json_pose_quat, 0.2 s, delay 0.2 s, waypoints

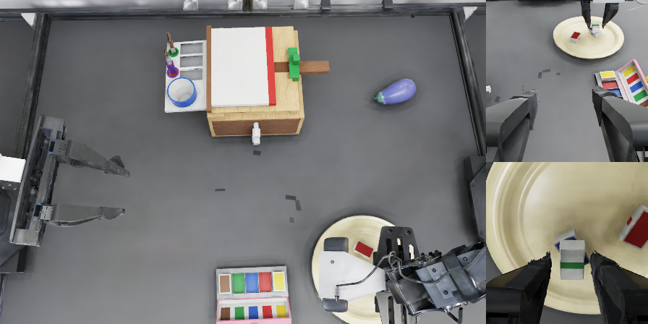R -113 -200 33, 0 0 -100, 100 -8 0, 30. L -3 167 215, -8 -95 -30, -100 8 0, 42. Camera -116 8 679, 30 1 -95, -1 -100 -1
{"right": {"position": [-0.113, -0.200, 0.033], "rotation": [0.001, 0.736, 0.677, 0.000], "gripper": 0.030}, "left": {"position": [-0.003, 0.167, 0.215], "rotation": [0.434, 0.546, -0.595, 0.399], "gripper": 0.042}}

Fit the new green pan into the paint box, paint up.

{"right": {"rotation": [0.003, 0.734, 0.679, -0.001], "gripper": 0.016}, "left": {"rotation": [0.437, 0.545, -0.597, 0.396]}}
